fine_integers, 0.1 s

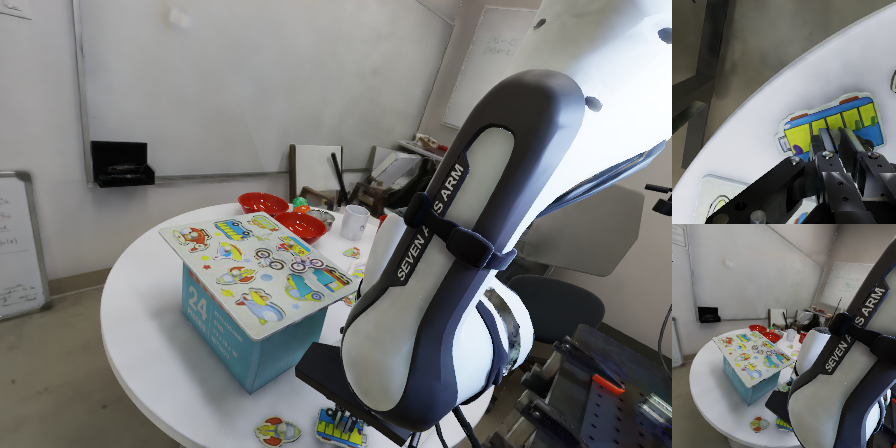R 382 193 35, 0 0 -100, 96 27 0, 11. Camera 254 499 485, 56 -72 -42, -69 -68 24
38238,19253,3459,-18958,-24986,-35,1108

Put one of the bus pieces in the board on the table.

38463,17343,5946,-16872,-26550,4,10
